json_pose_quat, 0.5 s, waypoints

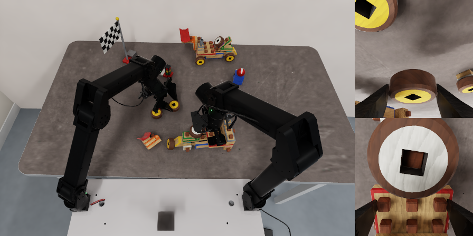R 238 -170 98, 0 0 -100, 99 10 0, 77. L 389 -23 70, -12 -55 -83, 93 -35 10, 51. Camera -142 -32 836, 52 -1 -86, 0 -100 1
{"right": {"position": [0.238, -0.170, 0.098], "rotation": [0.001, -0.670, -0.742, 0.001], "gripper": 0.077}, "left": {"position": [0.389, -0.023, 0.070], "rotation": [0.202, 0.795, 0.531, -0.213], "gripper": 0.051}}

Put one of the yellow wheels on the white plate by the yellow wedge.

{"right": {"position": [0.243, -0.154, 0.100], "rotation": [0.030, -0.707, -0.706, -0.010], "gripper": 0.036}, "left": {"position": [0.393, 0.027, 0.113], "rotation": [0.398, 0.750, 0.495, -0.186], "gripper": 0.010}}
